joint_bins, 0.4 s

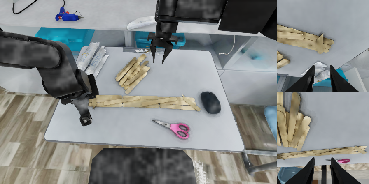R joints -83 13 98 -73 -119 -69 77, 572 -54 104, -36 8 -93, -20 -98 0, 31. L joints 85 -42 -111 123 23 -68 -59, 432 210 79, 34 14 -93, -34 94 2, 28. Torso joints 160. Base. Camera 217 26 461, 50 0 -86, 0 -100 0

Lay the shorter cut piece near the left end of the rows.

128 128 128 128 128 128 128 83 135 127 130 132 130 126 127 77 128 128 128 128
